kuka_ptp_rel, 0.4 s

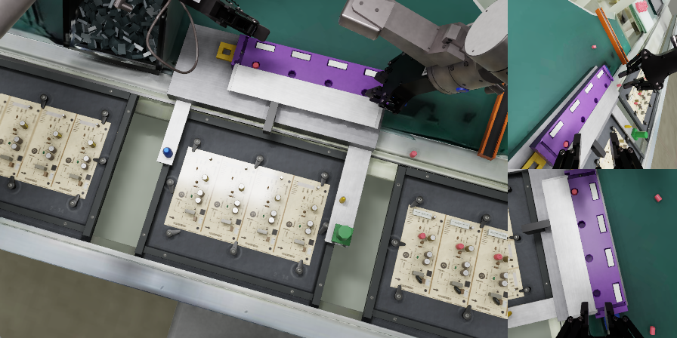R joints 71 33 -78 -89 28 57 50, 456 -27 93, 8 39 -92, 98 -21 0, 19. L joints -66 53 73 -74 -76 57 -50, 477 155 131, 2 -82 -57, -53 -49 69, 35. Camera 141 45 854, 20 8 -98, 27 -96 -2

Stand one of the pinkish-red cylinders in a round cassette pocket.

R: PTP_REL {A1 -5.15, A2 5.89, A3 4.26, A4 -7.99, A5 2.17, A6 6.01, A7 -6.14}
R: GRIP(19.9)
L: PTP_REL {A1 -10.41, A2 -9.46, A3 10.68, A4 7.51, A5 11.16, A6 -1.12, A7 -2.29}
L: GRIP(28.8)
